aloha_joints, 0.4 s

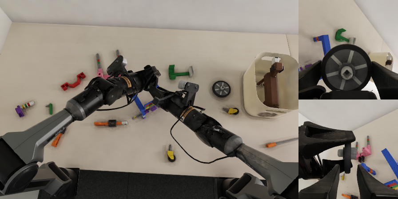R joints 42 82 -35 -9 -27 57, 293 -8 223, 66 69 -30, 30 -61 -73, 27. L joints -41 88 -63 -13 24 -56, 332 21 220, 53 -49 -70, 27 -68 68, 80. Camera -3 0 878, 37 2 -93, 6 -100 0
[-0.709, 1.544, -1.101, -0.223, 0.419, -0.972, 0.84, 0.731, 1.423, -0.608, -0.151, -0.464, 0.994, 0.29]

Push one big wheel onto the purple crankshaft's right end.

[-0.709, 1.544, -1.101, -0.223, 0.419, -0.972, 0.41, 0.737, 1.477, -0.646, -0.131, -0.482, 0.979, 0.27]
